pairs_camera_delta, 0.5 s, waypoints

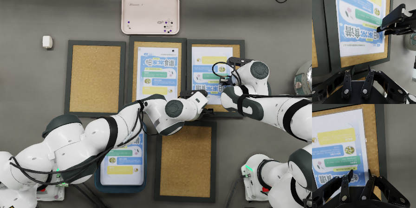R 367 -99 1243, -3 7 100, 99 12 2, 56. L 241 43 1215, 50 7 86, 87 -4 -50, 50. Camera 1267, 0 -9 -100

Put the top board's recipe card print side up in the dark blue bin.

R: position x=-16 y=-2 z=-36 rotation rx=-7.8 ry=-9.7 rz=-1.0 grip=-1 | L: position x=-4 y=+3 z=+16 rotation rx=-0.3 ry=-0.5 rz=+0.4 grip=+1
